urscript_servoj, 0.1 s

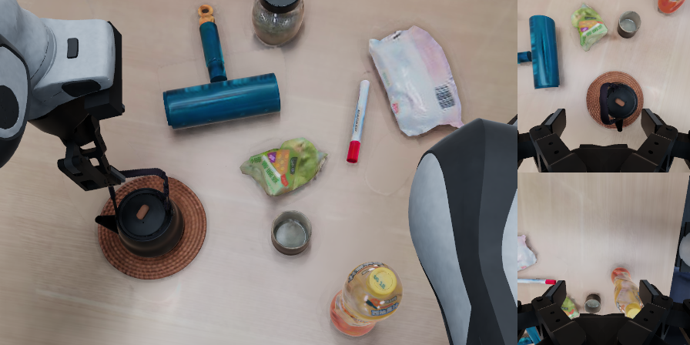R joints 0 -40 1 -153 0 112 46, 332 -249 303, 0 -2 -100, -100 0 0, 85. L joints -5 -23 0 -155 -22 133 41, 390 166 222, 5 -28 -96, -97 -24 2, 85. Camera 118 -47 889, 36 6 -93, 15 -99 0
servoj([-0.0081, -0.7042, 0.0117, -2.6681, -0.0052, 1.9626, 0.7955]) # right
rq_move(0) # right
servoj([-0.0859, -0.4097, -0.0033, -2.6986, -0.3868, 2.3264, 0.7108]) # left
rq_move(1) # left

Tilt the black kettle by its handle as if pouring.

servoj([-0.0751, -0.4426, -0.0117, -2.7075, -0.3727, 2.3145, 0.7009]) # left
